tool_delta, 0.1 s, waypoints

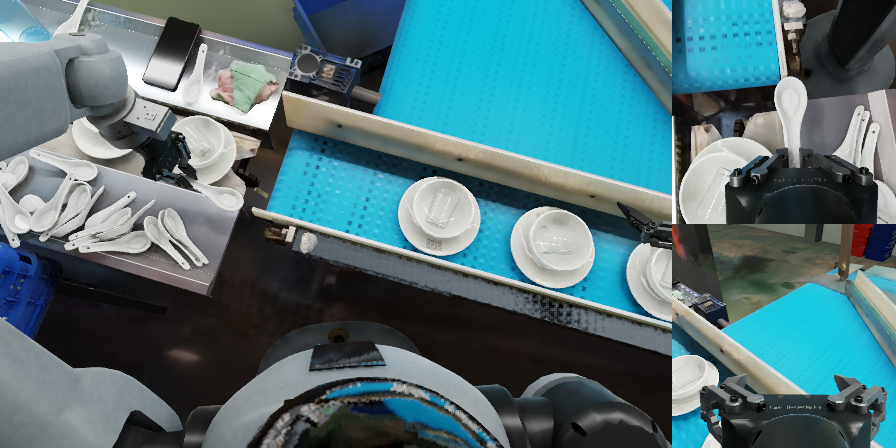R 470 667 234, -34 55 76, 91 -1 41, 102. L -261 809 292, 21 97 -14, -38 -5 -92, 13. Camera 883, 0 97 26, 100 0 0

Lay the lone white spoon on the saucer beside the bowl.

L503501501502502467487
